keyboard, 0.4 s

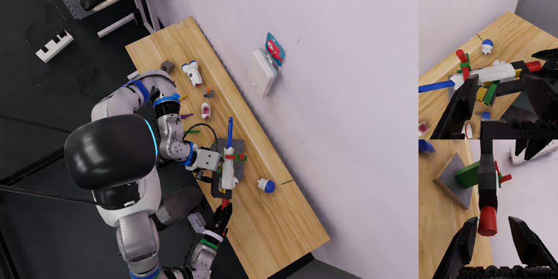R 54 958 56, 42 14 90, 36 -93 -3, 44. L 28 892 155, 74 64 -22, -30 1 -95, 60. Camera 1067, 0 96 27, 100 0 0

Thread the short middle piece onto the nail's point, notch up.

R> d3 r1 k1 q2 l10
